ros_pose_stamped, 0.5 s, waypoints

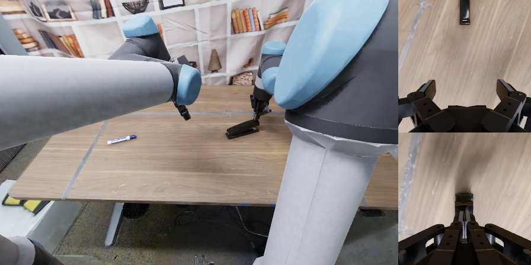R 645 -217 90, 0 -1 -100, -94 -34 1, 1. L 535 85 215, 11 -29 -95, -94 -34 0, 85. Camera 28 17 633, 69 2 -73, 2 -100 -1
right_pose: {position: {x: 0.6453, y: -0.2166, z: 0.0903}, orientation: {x: 0.818, y: -0.575, z: 0.000, w: 0.004}}
right_gripper: {position: 0.0012}
left_pose: {position: {x: 0.5353, y: 0.0848, z: 0.2150}, orientation: {x: 0.808, y: -0.568, z: 0.128, w: 0.088}}
left_gripper: {position: 0.0848}

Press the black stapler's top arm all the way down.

right_pose: {position: {x: 0.6463, y: -0.2188, z: 0.0675}, orientation: {x: 0.818, y: -0.575, z: 0.001, w: 0.004}}
right_gripper: {position: 0.0002}
left_pose: {position: {x: 0.5353, y: 0.0848, z: 0.2151}, orientation: {x: 0.808, y: -0.568, z: 0.129, w: 0.088}}
left_gripper: {position: 0.0850}
